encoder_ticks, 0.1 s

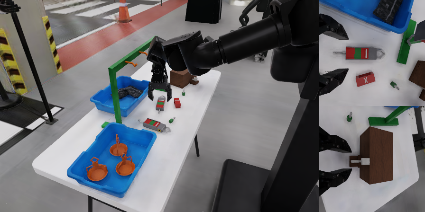R joints 24 -52 -1 -122 -83 36 -48, 373 -361 97, 56 -13 -82, -23 -97 0, 43. L joints -70 17 -89 -71 40 55 -29, 507 4 74, 8 -29 -95, -96 -28 0, 74. Camera 114 933 721, 32 -76 -57, -92 -39 0
2320,1454,2037,655,1100,2453,1498,43,1254,2238,1039,1238,2508,2670,1714,74

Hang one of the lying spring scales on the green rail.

2320,1454,2037,655,1100,2453,1498,42,1244,2218,1022,1268,2499,2668,1691,74
